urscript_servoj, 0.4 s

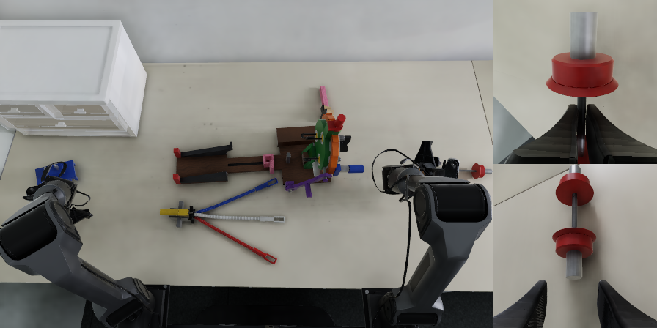R joints 1 114 -43 86 -45 9, 346 -453 49, 33 -72 -62, -86 4 -51, 36. L joints 35 106 -45 49 42 -32, 168 553 45, -26 46 -85, 41 -75 -52, 5. Camera -11 4 989, 37 5 -93, 2 -100 -4
servoj([0.0138, 1.9927, -0.7513, 1.5072, -0.7863, 0.1513]) # right
rq_move(163) # right
servoj([0.6042, 1.8460, -0.7865, 0.8560, 0.7374, -0.5643]) # left
rq_move(241) # left

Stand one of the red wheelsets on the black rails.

rq_move(160) # right
servoj([0.4700, 1.6570, -0.9741, 0.4442, 0.9215, -0.2229]) # left
rq_move(255) # left
